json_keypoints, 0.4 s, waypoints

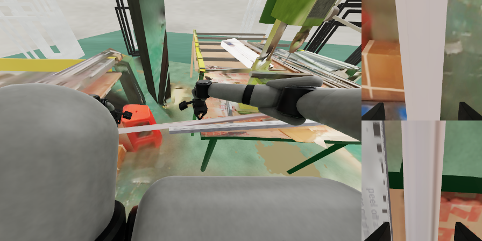R 552 -45 67, 1 -10 -100, 100 7 0, 40. L 523 450 6, 0 4 -100, -100 -5 0, 46. Base. Camera 64 62 533, 69 0 -72, 0 -100 0
{"right": {"points": [551.0, -33.0, 186.5, 522.2, -46.7, 67.0, 581.8, -42.3, 67.1]}, "left": {"points": [522.4, 444.3, 125.9, 489.5, 447.8, 5.8, 555.7, 451.4, 6.1]}, "base": [0.0, 0.0, 0.000]}

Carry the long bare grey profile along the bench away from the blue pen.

{"right": {"points": [551.0, -34.2, 243.7, 522.0, -48.9, 124.3, 582.7, -44.4, 124.5]}, "left": {"points": [524.0, 447.8, 188.1, 491.8, 451.9, 67.9, 558.3, 455.7, 68.7]}}
